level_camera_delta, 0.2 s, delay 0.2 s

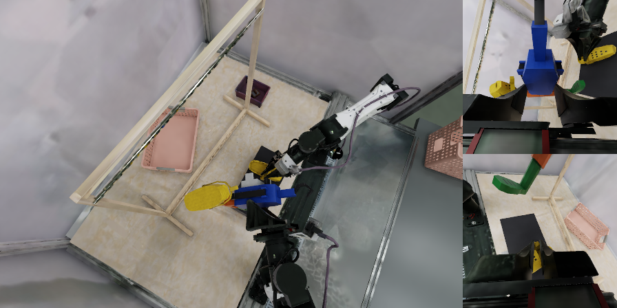R 119 792 177, -77 35 -53, -63 -25 74, 13. L 70 626 54, -9 16 98, 51 86 -9, 62. Camera 1007, 0 95 31, 100 0 0

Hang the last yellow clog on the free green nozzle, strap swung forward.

R522523495551488537487 L500496500501500501460
